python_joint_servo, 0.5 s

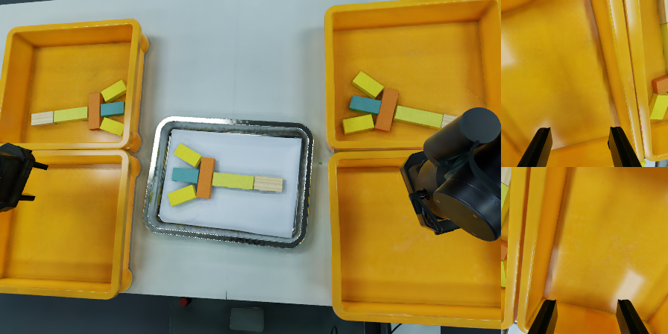R joints -30 -101 52 -121 -71 45 27, 210 -389 120, 0 1 -100, -95 -30 -1, 53. L joints -27 92 -39 -126 65 60 -34, 227 336 123, 1 -1 -100, 95 -30 1, 53. Camera 154 -198 720, 17 16 -97, 3 -99 -15
right.servo_j([-0.523, -1.757, 0.903, -2.120, -1.232, 0.781, 0.464])
right.gripper.move(0.053)
left.servo_j([-0.465, 1.597, -0.681, -2.190, 1.135, 1.040, -0.597])
left.gripper.move(0.053)

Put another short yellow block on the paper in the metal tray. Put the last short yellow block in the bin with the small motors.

right.servo_j([-0.470, -1.827, 0.919, -2.065, -1.317, 0.678, 0.306])
right.gripper.move(0.054)
left.servo_j([-0.411, 1.659, -0.690, -2.239, 1.109, 0.989, -0.582])
left.gripper.move(0.054)
